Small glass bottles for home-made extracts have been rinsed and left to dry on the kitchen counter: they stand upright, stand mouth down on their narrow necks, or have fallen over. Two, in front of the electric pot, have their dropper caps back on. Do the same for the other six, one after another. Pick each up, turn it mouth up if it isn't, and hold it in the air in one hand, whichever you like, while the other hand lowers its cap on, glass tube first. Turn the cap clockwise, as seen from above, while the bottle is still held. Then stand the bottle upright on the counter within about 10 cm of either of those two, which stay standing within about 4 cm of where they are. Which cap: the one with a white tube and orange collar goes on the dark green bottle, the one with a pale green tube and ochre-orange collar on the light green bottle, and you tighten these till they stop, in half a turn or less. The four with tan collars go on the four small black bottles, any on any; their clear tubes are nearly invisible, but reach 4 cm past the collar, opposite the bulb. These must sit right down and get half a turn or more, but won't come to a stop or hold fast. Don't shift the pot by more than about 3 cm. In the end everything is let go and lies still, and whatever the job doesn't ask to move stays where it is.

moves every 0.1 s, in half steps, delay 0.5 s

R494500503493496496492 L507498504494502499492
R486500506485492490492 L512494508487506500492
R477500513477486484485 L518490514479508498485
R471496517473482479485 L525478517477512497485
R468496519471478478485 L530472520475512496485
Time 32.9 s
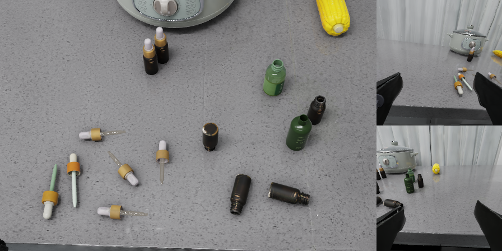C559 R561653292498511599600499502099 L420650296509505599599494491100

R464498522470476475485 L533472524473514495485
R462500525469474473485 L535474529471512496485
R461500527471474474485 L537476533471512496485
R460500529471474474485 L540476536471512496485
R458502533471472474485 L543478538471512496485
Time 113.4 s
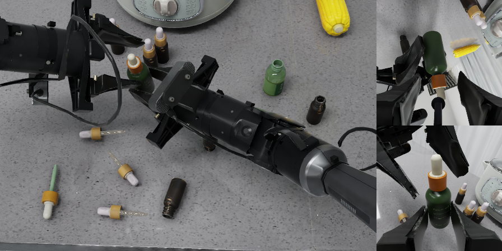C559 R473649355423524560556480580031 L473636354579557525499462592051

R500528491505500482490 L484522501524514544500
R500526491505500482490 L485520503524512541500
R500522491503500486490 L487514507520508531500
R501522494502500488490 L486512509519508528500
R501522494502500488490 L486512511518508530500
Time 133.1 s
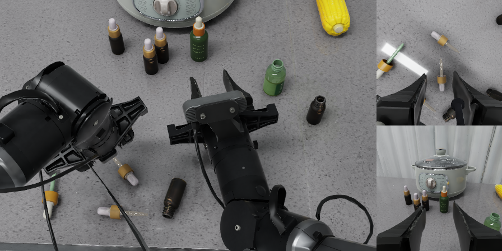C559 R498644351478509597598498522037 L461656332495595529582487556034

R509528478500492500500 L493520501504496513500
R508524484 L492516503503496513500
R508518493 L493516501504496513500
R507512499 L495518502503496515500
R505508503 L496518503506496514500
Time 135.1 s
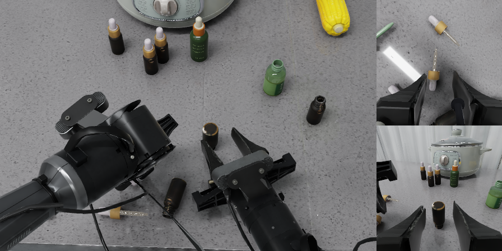C559 R500657336462514591592499539037 L468664331482592535574489566034

hold
R495506511 L496512498499500502500
R491512518 L494522499
R487510520 L495524502501502503500
R486502522 L500522504
R487496520 L502520505
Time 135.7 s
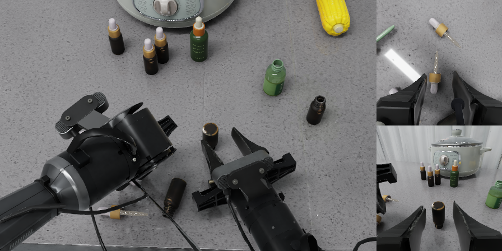C559 R500657336462514591592499539037 L467665331480591536575490566034

R487494520 L502518505
R489492517 L500514504
R490492515 L502514505503502499500
R491492518 L500516504
R492492516 L500514504
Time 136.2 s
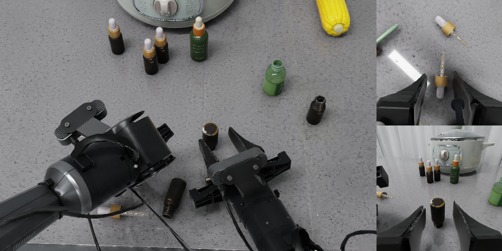C559 R499661338462517591592499539037 L465669330478591535575493566034

R493488510 L503508504
R495486506 L504502505
R495484504 L504500505
R495484504 L504500505
R495484504 L504500505
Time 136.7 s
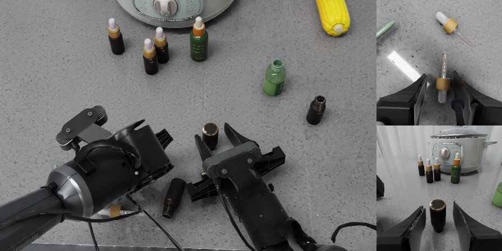C559 R498663341462517591592499539037 L465672330477591536575493565034

R496486503 L503500504
R497490501
R499494502
R500494500
R500496500
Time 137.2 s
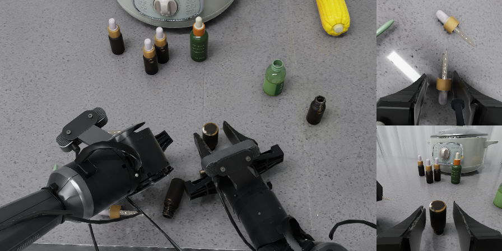C559 R498663342462516591592499539037 L465673330478591536576493565034

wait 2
R500498500500500500492 L500500500500502500492
R500498500500500500492 L500500500500502500492
R500498500500498500485 L500500500500502500485
R500498500500498500485 L500500500500500500485
R500500500500500500485 L500500500500500500487
R500502500500500500486 L500498500500500500488
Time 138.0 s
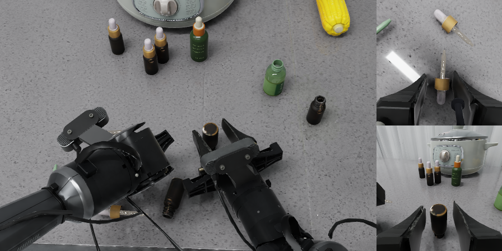C559 R497662342462515591592499539035 L465673331479591536576492565032

R500502500500500500492 L500498500500500500492
R501502498500500500492 L500500500500500500492
R501476503497502501492 L498480499500498500492
R502452505496504503490 L497460501
R502454517486508511490 L495450502497492492490
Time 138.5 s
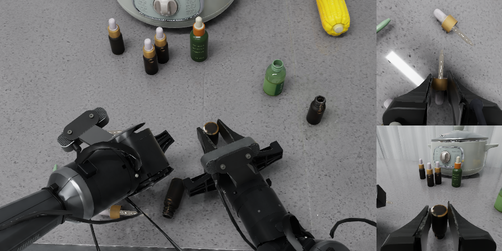C559 R497661343461515591592499539022 L465673331479591536576492565018

R504470527476512517490 L491446500497488485490
R500492531468514524490 L490454497495482479490
R498504530464514526490 L490460497493480474490
R489508526462512530490 L492464498492478471490
R482510522462510534490 L493466501493476470490
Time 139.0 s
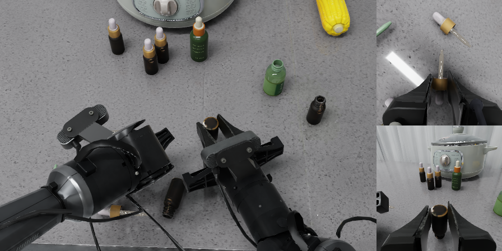C559 R497657343462515591592501539022 L465670331479590537576492565018

R475514518463508537490 L496466500494476468490
R469520516463506537490 L496466500495476466490
R466524514461504536490 L497466501495476466490
R463524510461502536490 L501464503496476464490
R461522509463500537490 L502464505497476462490
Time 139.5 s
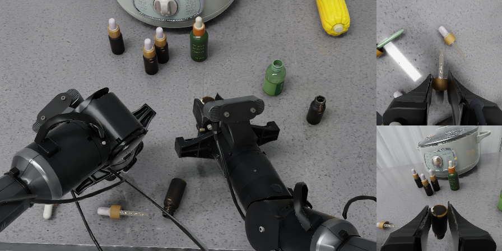C559 R496653349467527590593525527022 L463663332487594532565484574018

R458520508463500537490 L504462505497476462490
R457520505463500537490 L504462505497476462490
R453518503463500537490 L506460505498476461490
R454516501460500538490 L505458507496476460490
R455514499460500538490 L507458508499476459490
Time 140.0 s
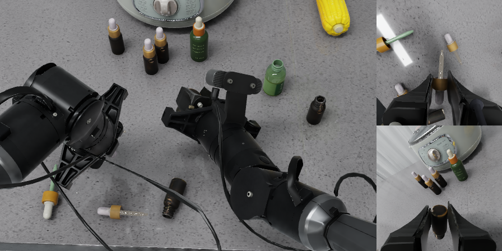C559 R490654353463537585584553513022 L459657333499596528548476584018

R454512497460500538490 L509458509499478459490
R451512495460498538490 L512458508500478457490
R450508492460498538490 L511458510500478457490
R448506491459496540490 L511458510500476457490
R447502489457496539490 L511458513500476457490
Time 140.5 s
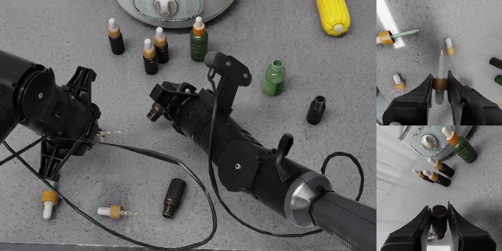C559 R483656356456544578566575495022 L455652335513596526528471592019

R447498486457494539490 L511458513501476455490
R447494481457494539490 L513456514501476455490
R447492480458492537490 L512454515501476454490
R448488478457492536490 L513454518501476454490
R448486475456492538490 L513452518501476454490
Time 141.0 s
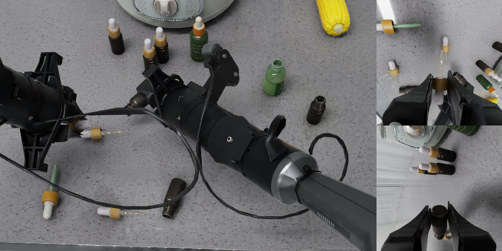C559 R475657358447549569545586474022 L452646336528592528506469595019

R449482472455490540490 L513452518502476452490
R449478469456488538490 L512450520502474452490
R449472469454488537490 L512450520502474452490
R449468464453488539490 L511448522502474452490
R450464461453486539490 L511446522502474449490
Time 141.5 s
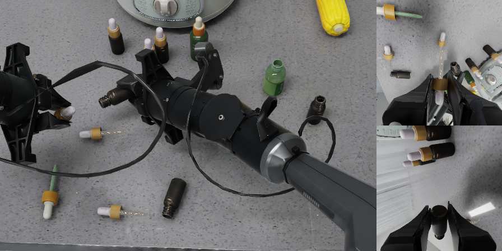C559 R467657359437550559522585452022 L449640337541586532486472595019

R451464459454482537490 L511446522502472449490
R453458456451482538490 L510444523502472449490
R454454454450480540490 L510442525502472449490
R457450448450480540490 L508442524502474447490
R456446446450478540490 L506440523502474447490
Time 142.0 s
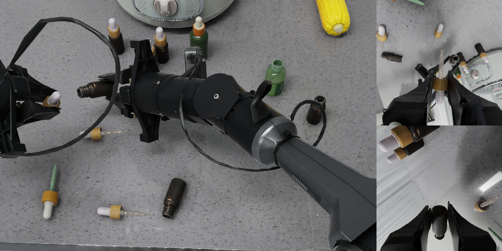C559 R460656359426548547503572431022 L446635338552576538466478591019

R460444443450476540490 L505440525503474445490
R461440440450472540490 L505438525503474445490
R465436437450470540490 L502436526503474445490
R468434432452468541490 L501434525503474445490
R473430430453466543490 L499434524504474444490
